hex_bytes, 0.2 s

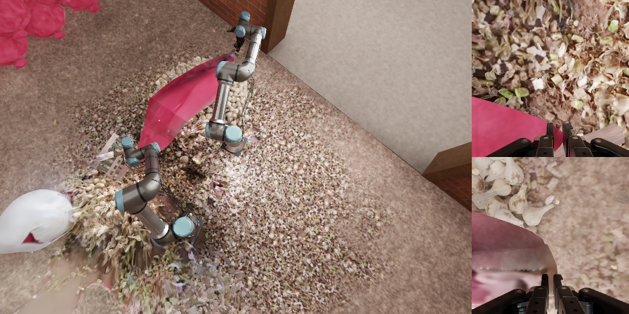R 19 1747 1404, -16 97 -19, 60 25 76, 9. L -760 1782 426, -17 96 -22, -60 -27 -75, 14. Camera 1927, 0 97 25, 100 0 0

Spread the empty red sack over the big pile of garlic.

80480C8578357EF808FF78017CB8728217F27FDFF7
